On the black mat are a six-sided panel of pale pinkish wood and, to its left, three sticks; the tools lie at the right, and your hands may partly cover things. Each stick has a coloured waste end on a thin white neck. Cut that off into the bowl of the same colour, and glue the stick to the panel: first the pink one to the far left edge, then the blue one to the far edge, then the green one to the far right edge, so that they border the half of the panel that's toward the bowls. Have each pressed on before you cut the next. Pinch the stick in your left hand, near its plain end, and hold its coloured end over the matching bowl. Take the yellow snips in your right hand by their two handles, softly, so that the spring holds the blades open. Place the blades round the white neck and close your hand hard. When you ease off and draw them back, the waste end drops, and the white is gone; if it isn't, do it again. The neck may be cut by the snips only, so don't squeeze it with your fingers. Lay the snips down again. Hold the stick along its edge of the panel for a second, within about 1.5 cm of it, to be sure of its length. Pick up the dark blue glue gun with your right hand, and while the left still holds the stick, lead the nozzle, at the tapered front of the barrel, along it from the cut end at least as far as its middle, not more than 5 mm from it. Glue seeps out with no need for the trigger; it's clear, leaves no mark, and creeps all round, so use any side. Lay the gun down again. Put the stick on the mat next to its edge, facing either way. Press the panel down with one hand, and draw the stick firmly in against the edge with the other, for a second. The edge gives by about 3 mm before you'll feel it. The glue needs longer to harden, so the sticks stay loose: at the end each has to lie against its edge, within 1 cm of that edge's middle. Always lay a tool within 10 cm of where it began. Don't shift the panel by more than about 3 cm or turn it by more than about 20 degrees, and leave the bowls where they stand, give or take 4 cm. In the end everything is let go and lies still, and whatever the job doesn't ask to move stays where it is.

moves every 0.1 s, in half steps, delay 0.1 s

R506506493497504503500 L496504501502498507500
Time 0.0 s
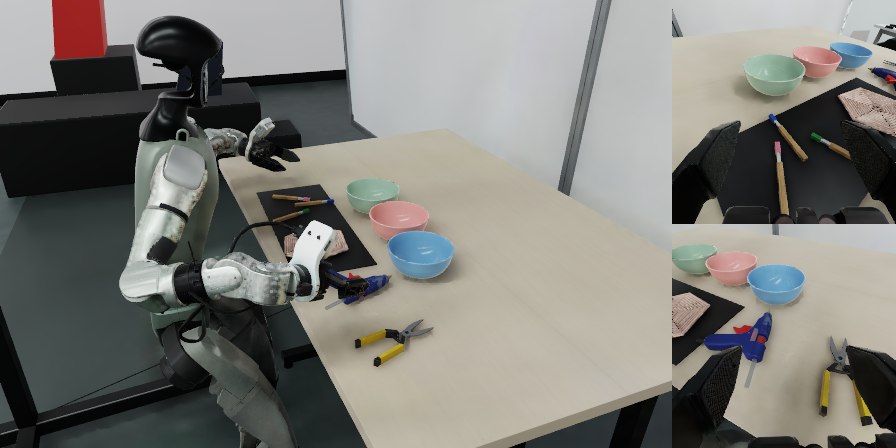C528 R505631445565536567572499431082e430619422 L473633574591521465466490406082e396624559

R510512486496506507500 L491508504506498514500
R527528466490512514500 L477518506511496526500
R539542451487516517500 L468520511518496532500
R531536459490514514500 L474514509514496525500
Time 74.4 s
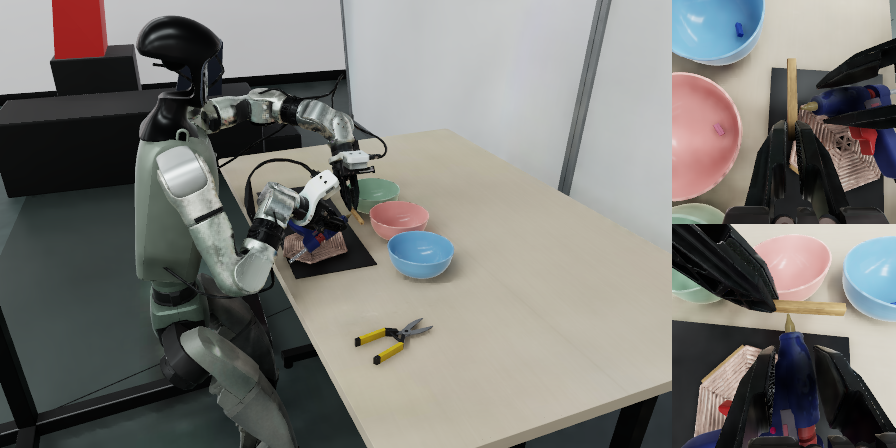C528 R503640508571554546547514413030e461632448 L508636514518581444407496464007e459590555

hold
hold
hold
R490496493
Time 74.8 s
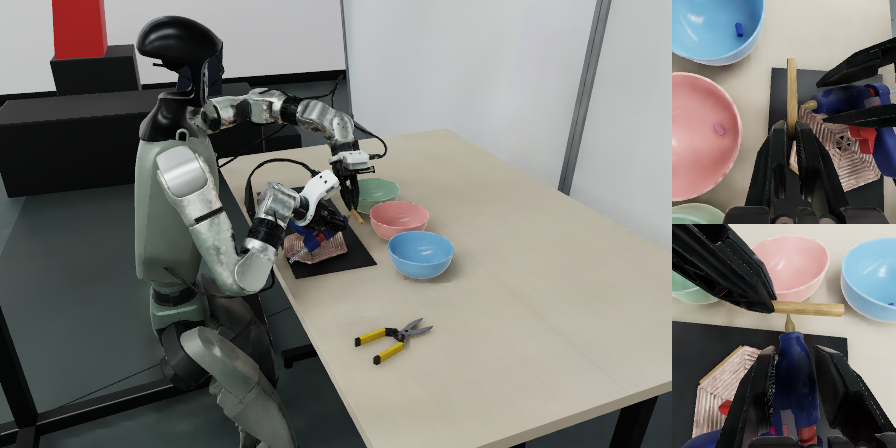C528 R503640508571554546547513412030e461632448 L508636514518581444407496464007e459590555

R477492485
R485488460499494502490
R500488435496492505490
R511486428494490507490
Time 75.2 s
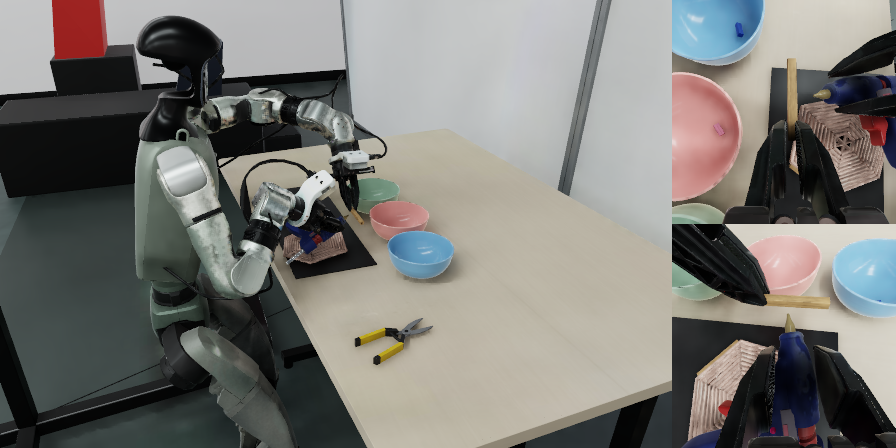C528 R502639505572553545546511412030e460632446 L508636514518581444407496464007e459590555

R517488440497484512490
R530494440492482514490
R539500436489484518490
R544502436488488519490 L501504502501502498494
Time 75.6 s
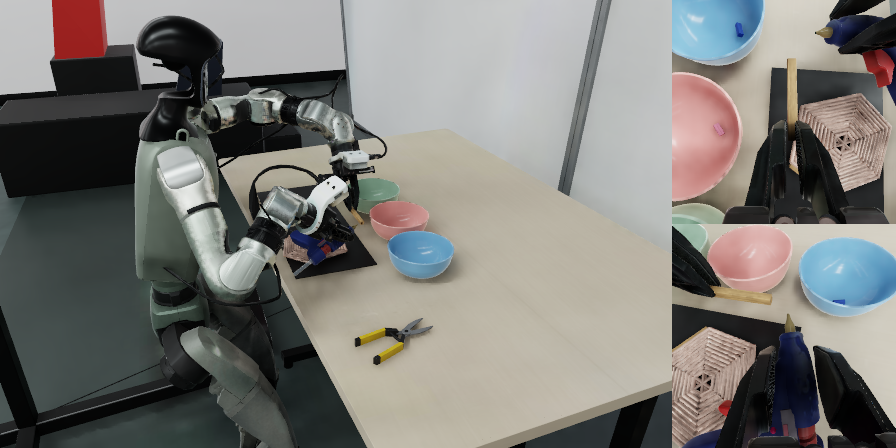C528 R506638492567559545552507415030e461623434 L508636514518581444407496464007e459590555

R546502436488492521490 L500508506501504498494
R544504434486494521490 L500510508499506496494
R545512432486500521490 L497524516502506494494
R546520428484506520490 L498534522502508494494
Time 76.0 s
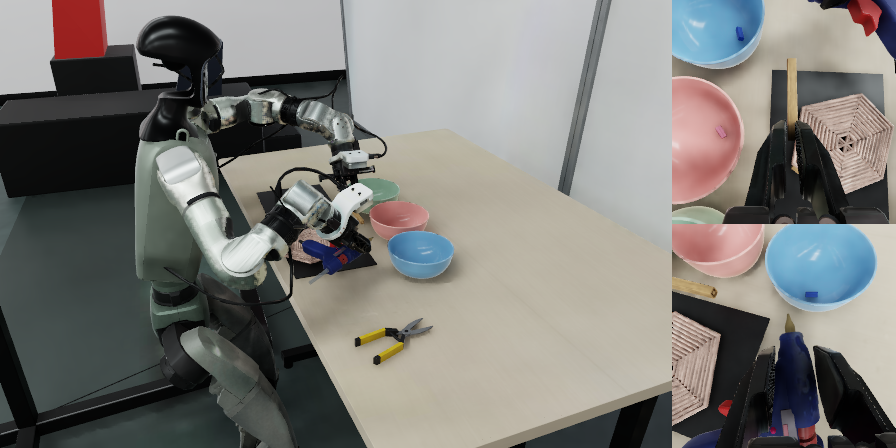C528 R514639480555572543558505418029e465613429 L508636515518580443406497466007e458591556

R546524428482508520490 L496536522504510493494
R540540435485508516490 L496536520502512492494
R533552443490510512490 L498536522502512492494
R530554453493510508490 L497536518502510492494
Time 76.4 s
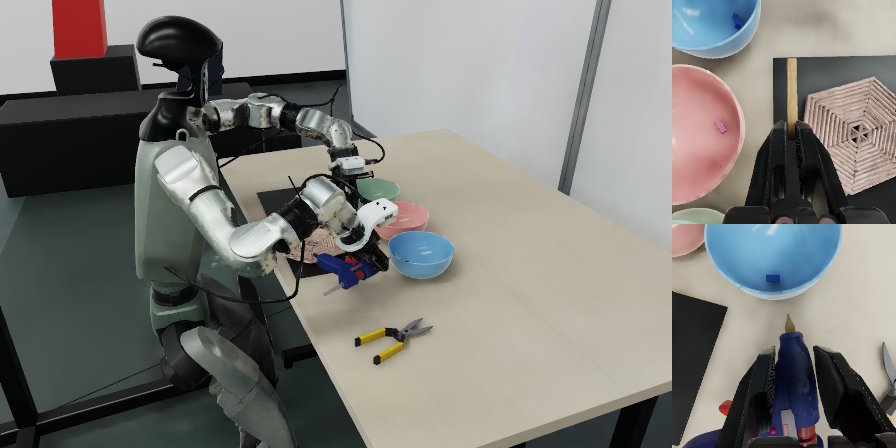C528 R521645470548581534555503416029e469608430 L508641518519579442404501471007e457594557

R524534467497508503490 L497526516504508495494
R516528480 L496532513504508495494
R513518491 L497538516504510495494
R510518495 L496540515502510494494
